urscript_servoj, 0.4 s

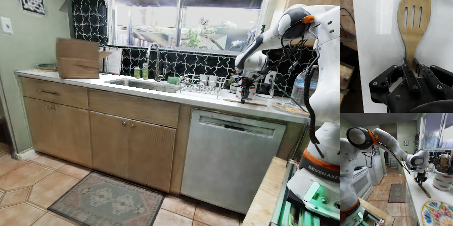R joints -32 25 -19 -100 10 124 95, 497 432 13, 0 0 -100, 88 48 0, 19. Camera -706 108 278, 73 60 -33, 65 -75 9
servoj([-0.5615, 0.4346, -0.3360, -1.7432, 0.1700, 2.1673, 1.6635])
rq_move(199)

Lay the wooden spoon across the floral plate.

servoj([-0.5621, 0.3710, -0.3614, -1.7122, 0.1492, 2.0741, 1.6526])
rq_move(254)
